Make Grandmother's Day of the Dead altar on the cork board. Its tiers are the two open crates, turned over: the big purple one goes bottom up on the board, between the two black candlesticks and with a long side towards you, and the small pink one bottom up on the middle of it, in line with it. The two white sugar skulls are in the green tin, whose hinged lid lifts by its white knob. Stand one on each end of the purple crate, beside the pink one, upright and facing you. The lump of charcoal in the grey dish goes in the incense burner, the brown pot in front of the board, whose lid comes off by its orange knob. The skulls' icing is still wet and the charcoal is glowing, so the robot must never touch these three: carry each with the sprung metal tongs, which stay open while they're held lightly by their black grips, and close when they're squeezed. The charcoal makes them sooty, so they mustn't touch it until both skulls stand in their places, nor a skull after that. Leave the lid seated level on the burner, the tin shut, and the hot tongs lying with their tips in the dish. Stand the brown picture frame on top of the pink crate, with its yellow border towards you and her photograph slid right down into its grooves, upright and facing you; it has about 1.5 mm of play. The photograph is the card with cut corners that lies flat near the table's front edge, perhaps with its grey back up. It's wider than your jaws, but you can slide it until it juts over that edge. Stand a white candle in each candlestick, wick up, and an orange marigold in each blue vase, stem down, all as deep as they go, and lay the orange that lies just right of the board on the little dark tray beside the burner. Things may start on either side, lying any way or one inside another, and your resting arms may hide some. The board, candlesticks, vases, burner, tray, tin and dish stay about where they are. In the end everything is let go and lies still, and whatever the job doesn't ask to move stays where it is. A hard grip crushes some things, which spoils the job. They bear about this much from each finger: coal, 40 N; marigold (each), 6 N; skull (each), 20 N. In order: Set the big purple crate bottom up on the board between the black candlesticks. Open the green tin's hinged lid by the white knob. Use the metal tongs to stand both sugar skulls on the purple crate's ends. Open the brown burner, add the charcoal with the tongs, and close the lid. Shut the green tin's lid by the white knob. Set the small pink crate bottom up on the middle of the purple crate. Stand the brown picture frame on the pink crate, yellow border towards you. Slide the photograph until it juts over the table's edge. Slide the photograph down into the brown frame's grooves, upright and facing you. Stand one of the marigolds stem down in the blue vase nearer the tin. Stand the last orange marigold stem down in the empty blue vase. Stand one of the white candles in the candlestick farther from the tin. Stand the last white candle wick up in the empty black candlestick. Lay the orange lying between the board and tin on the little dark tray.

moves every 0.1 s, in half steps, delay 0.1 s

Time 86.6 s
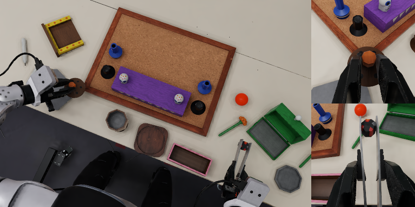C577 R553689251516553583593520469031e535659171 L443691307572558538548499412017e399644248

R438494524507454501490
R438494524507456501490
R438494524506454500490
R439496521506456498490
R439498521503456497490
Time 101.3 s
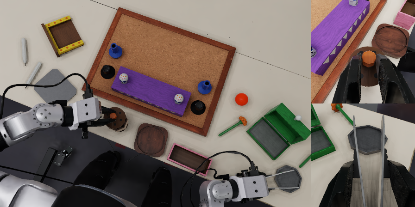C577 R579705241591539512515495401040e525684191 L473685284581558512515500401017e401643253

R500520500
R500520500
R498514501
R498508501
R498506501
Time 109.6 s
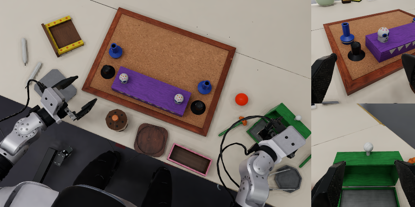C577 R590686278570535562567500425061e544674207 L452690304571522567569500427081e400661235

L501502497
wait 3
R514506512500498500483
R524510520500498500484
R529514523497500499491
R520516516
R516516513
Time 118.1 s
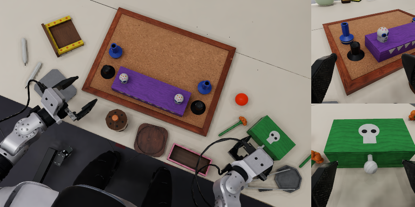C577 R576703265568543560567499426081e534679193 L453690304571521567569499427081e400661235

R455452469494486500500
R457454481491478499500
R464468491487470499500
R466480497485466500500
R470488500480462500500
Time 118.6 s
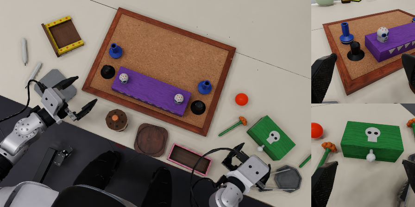C577 R568694260560545566576493436081e537674186 L453690304571521567569499427081e400661235

R472492501480460500500
R474492500478458500500
R474494500478458500500
R472492501478460498500
R470492500478460498500
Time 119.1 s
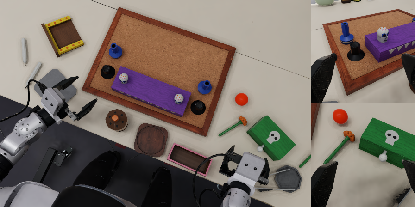C577 R562691262536556575593483468081e545663184 L453690304571521567569499427081e400661235

R467492499478460498500
R465490499478460500500
R463490500478460500500
R461486501480460500500
R461486499480460498500
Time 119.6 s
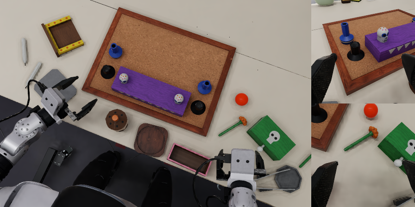C577 R555689262515566574598479498081e550654186 L453690304571521567569499427081e400661235

R458488498480462498500
R458488498478462498500
R456494494476462499500
R458498492476462499500
R459500491476462499500
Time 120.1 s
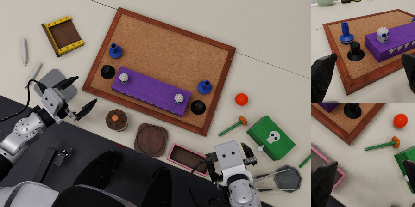C577 R544685263495576565592478533081e554643192 L453690304571521567569499427081e400661235

R461502490476462499500
R465506489476462499500
R470516480474464500500
R475522476472466496500
R479524476474466496500
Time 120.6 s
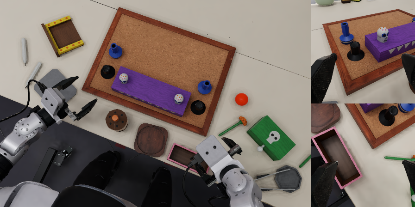C577 R534683263477584549575484564081e556638200 L453690304571521567569499427081e400661235

R482522477474464494500
R491528473474464494500
R496530476478466494500
R503524481485478495500
R506518489490484498500
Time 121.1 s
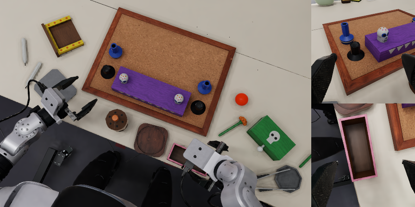C577 R529689257468592525553495585081e557640205 L453690304571521567569499427081e400661235

R508514492493488499500
R508514494495490498500
R509514496495492498500
R509512496496492500500
R509512496496492500500
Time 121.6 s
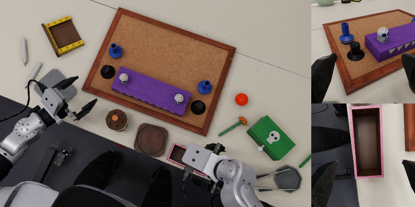C577 R529693255467593515542500591081e557641206 L453690304571521567569499427081e400661235

R509510496497492499500
R510508498
R507504501
R508500503
R507498501
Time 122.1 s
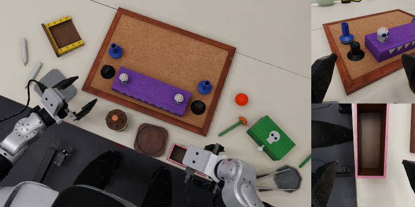C577 R529694254466593513538501593081e557642206 L453690304571521567569499427081e400661235

R506498504
R506498504
R505498502
R503498501
hold
hold
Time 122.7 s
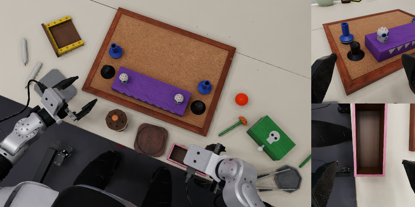C577 R530694254467593513539501592081e557641206 L453690304571521567569499427081e400661235

hold
hold
R494520502499500498489
R492536506499500498489
R492544506498500496493
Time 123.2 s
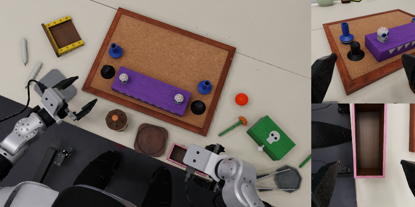C577 R529696255466593513539501592071e557643207 L453690304571521567569499427081e400661235

R499534503
R498528501
R496526502
R494524500
R496522502
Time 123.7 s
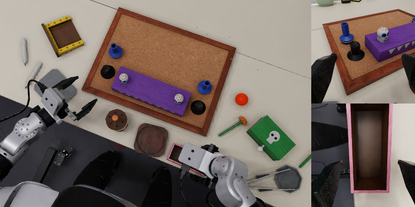C577 R528702255468594513539501592070e556647209 L453690304571521567569499427081e400661235

R496520502
R496518502
R496518500
R496514500
R497510499
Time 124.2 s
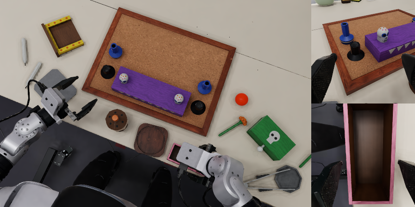C577 R527705256468594513540501592070e556650210 L453690304571521567569499427081e400661235

R499504498
hold
hold
hold
R497502499502498499460
R497502499502498499460
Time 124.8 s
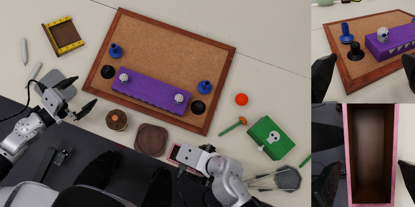C577 R527706256468594513540501592056e556650210 L453690304571521567569499427081e400661235

R498500501500498500460
R500500500500498500460
R500500500500498500460
R501500502500500500460
hold
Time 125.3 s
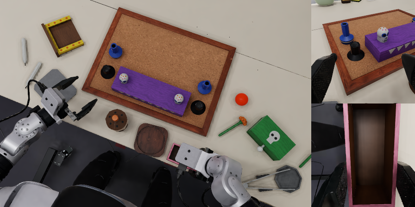C577 R527706256468594513539500592050e556650210 L453690304571521567569499427081e400661235

hold
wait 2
R500470500 L518476492499512487489
R500442500501500502490 L537452485499524477489
R492430501505500511490 L549436482498532468493
R488436503506502519490 L552428485499532466500
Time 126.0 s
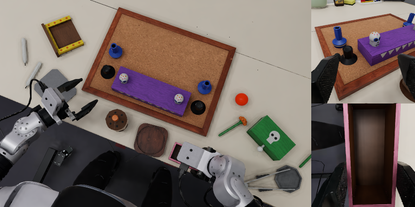C577 R528701256469594513540500592050e556647209 L456686302578517561562493422071e400661235

R485448506510502528490 L551432483498534464500
R486454508512502534490 L552436480499534466500
R488462512516504539490 L551442481497534467500
R485462517520504542490 L550450479495534467500
R484462520520506544490 L550454479494534466500
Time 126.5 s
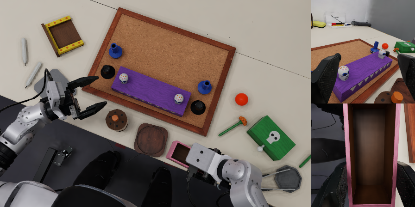C577 R526692256450584519542505591050e556643203 L468672298592495539537481409070e402663241

R486460523520506544490 L550456479494534466500
R487456525520508544490 L550458479493534468500
R486452523520508544490 L550460479493534468500
R482446525521506545490 L549464477495534467500
R481442527521506545490 L549466477495536467500
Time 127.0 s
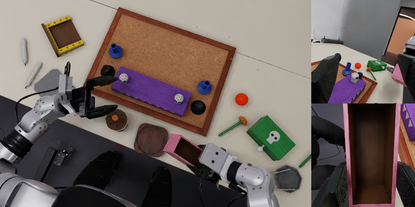C577 R523685259428562532546508589050e556644199 L479663294595472515507472404070e409669248

R480440530519506546490 L549468477496536469500
R479438528518508544490 L550470479496536469500
R477436529517508545490 L549474477496536469500
R478434531517508545490 L549476477496536469500
R477434533517508545490 L549480477496536469500
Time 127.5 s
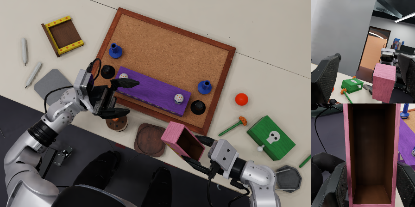C577 R518674265414528542547514587050e555650200 L491656289584447491473472408070e422676256

R475432534518508544490 L549482477498536468500
R474432537518508544490 L532490484498524479500
R473432539518508542490 L516494491501512491500
R485452526513506527490 L505492496503506497500
R486460523511506526490 L507490495503506497500
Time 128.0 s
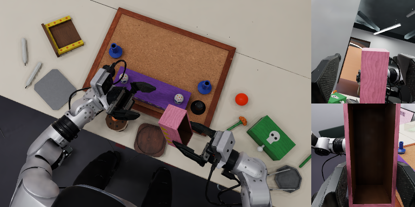C577 R513663272412499548547518586050e554657203 L496655286575436482457474413070e431679260

R483462522511504526490 L507488495
R480458524512504528490 L507488495
R489472515508504518490 L505490496
R490476513507502517490 L503494497
R490478513508502514490
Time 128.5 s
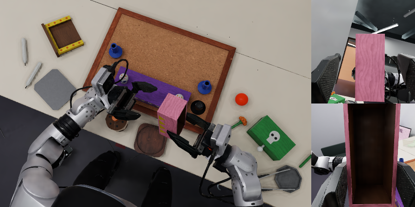C577 R510658277415483551547521586050e552662206 L497654286574435480455476414070e432679261

R490478513508502514490
R492480512508502514490
R492480512508502514490
R492480512506502515490
R491480510505502513490
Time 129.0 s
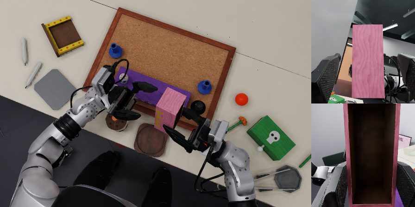C577 R508655280418473551546523586050e550666209 L497654286573435479455476414070e432678261

R493482505506502508490
R498486501504500505490
R499488498
R497488499
R499488498
R498488496
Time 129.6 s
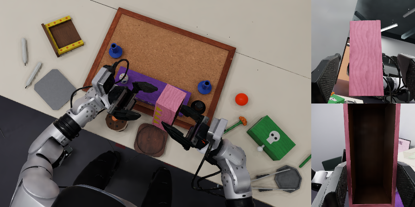C577 R507654281420470552546523585050e549667210 L497653286573435479455476414070e432678261

R498490496
R499492498
R500494500
hold
hold
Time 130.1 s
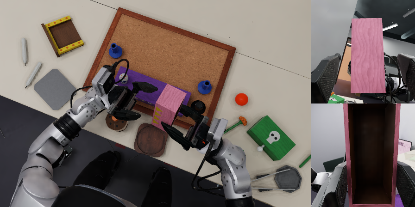C577 R507653281420469551546523586050e549667210 L497653286573435479455476414070e432678261

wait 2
L514486496
L529472492499502503500
L537464489
L538466488499504503500
L537470489
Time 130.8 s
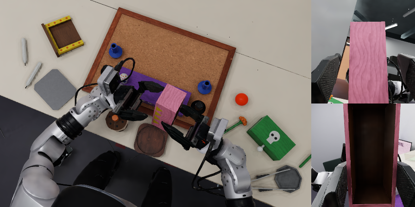C577 R507653281420468551546523586050e549667210 L502649284574436478454476415070e434678262

L537472489
L523484493
L509494496
hold
hold
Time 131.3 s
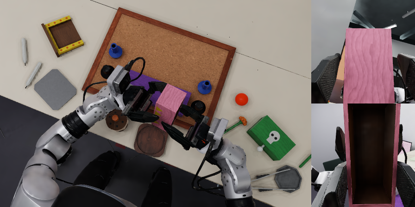C577 R507653281420469551546523586050e549667210 L507644283573436478453475415070e437677264

hold
hold
L501502502501500502460
L501502502500500500460
L501500502500500500460
L500500500500500500460
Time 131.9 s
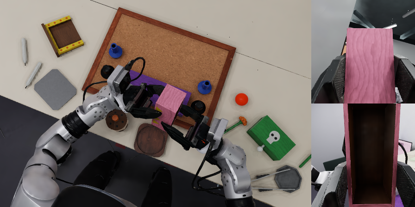C577 R507653281420468551545523586050e549667210 L507644283574436478453475415050e437677264

L500500500500500500460
L500500500500500500460
hold
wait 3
R500502500500500500532
R500502500500500500532
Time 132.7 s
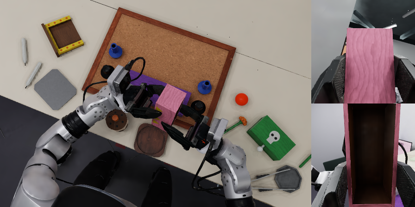C577 R507653281420468551546523586052e549667210 L507644283574436478453475415050e437677264

R500502500500500500527
R500502500500500500508
hold
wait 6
R524510484 L501504502509500511490
R548520469499504498500 L502508504516500524490
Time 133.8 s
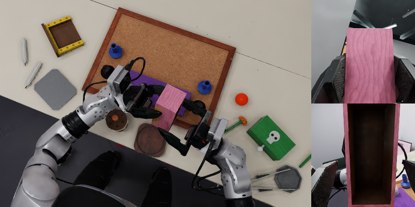C577 R507653280420468551545523586081e549667209 L507644283574437478453475415050e436677264

R552518470 L503510501514502524490
R546508476498512496500 L502510499516504528490
R544508482495518493500 L503512501520504533490
R540508486492526486500 L502516504524502538490
R532504493491532484500 L502520504522502538490
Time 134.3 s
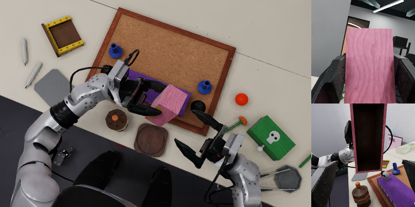C577 R518659275423474559554524581081e550664200 L507647284585458469457478412050e432670269

R528502499490536482500 L500524506523502540490
R527502502490538480500 L501526508523502540490
R532504504491538478500 L499532513523502540490
R538508504491538478500 L497536519521502541490
R547514504489538479500 L497542523521500541490
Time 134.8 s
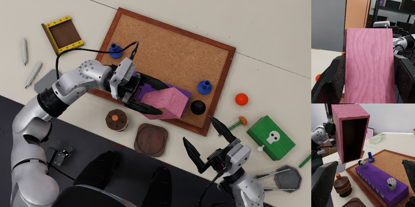C577 R525662274441491580577522559081e551657191 L507652285592492462461483410050e429661274

R556518505488540477500 L496546526521500541490
R565522505488540477500 L494550528523500540490
R571524503488540477500 L493552531523498540490
R575526503489538479500 L492556534523498540490
R579530502489536479500 L492556534522498538490
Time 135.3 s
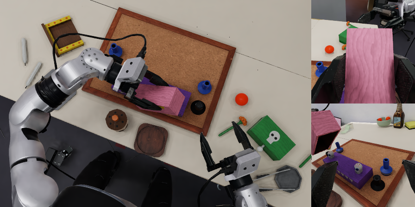C577 R538667274467508594594513531081e550651186 L506662290588527462464488408050e431653278

R562522502491526484500 L494540528516498528490
R563528500489526485500 L494540526514498524490
R571534499487528484500 L494542528517498525490
R569534499487528484500 L496538528517500525490
R543524499490516491500 L495542530518500527490
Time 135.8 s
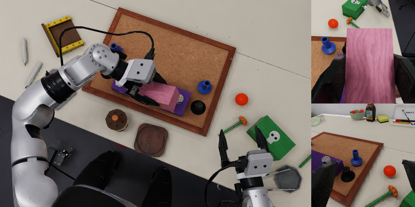C577 R553672275490517598599503510081e550651185 L505672295579551466465492407050e435650280

R519514499494508496500 L494546533518498527490
R507508497 L494544533516498524490
R506506498 L495534530515498520490
R503504497 L496526526512498514490
R503504497 L497520523512498512490
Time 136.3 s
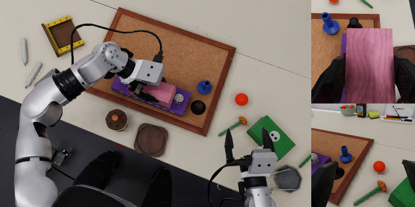C577 R556674275495519598600501505081e550651186 L504682299568568471465496406050e440648281

R501504497 L497514519508498510490
L499510518508498508490
L498508516507500506490
L500508515507500506490
L501508517508498508490
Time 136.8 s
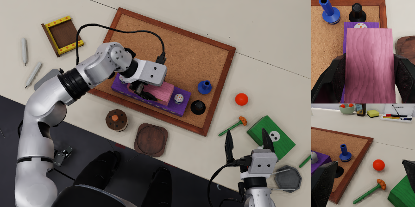C577 R556675275496520598600501504081e550651185 L503687301562574474465497406050e442648281

L502502514506498504490
L501498513
L500494511
L501492508
L500492506
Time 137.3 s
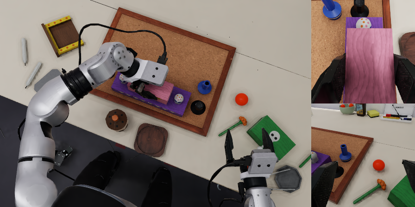C577 R556675275496520598600501504081e550651185 L503688303560576476465498406050e444648281

L500492506
L502494506
L500494506
L500496504
hold
hold
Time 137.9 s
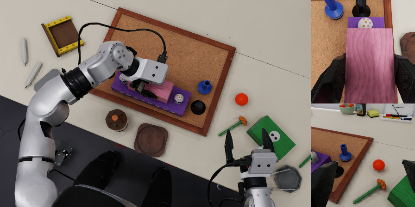C577 R556675275496520598600501504081e550651185 L503688303560576477465499406050e444648281

hold
hold
L500510500
L502518499
L500524500
L497526499
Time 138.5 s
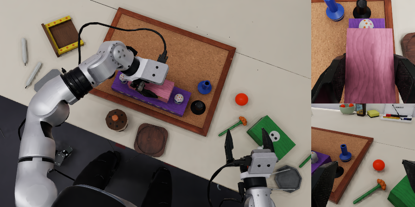C577 R556675275496520598600501504081e550651185 L504688304561576477464500407050e444648281

L497530497
L496532495
L496534495
L494534496
L493528494
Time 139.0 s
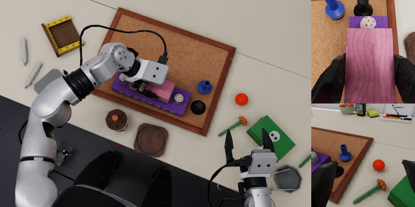C577 R556675275496520598600501504081e550651185 L504690304561576477465501406050e445650281

L493522494
L495518493
L493518494
L493518494
L495518493
L496514495
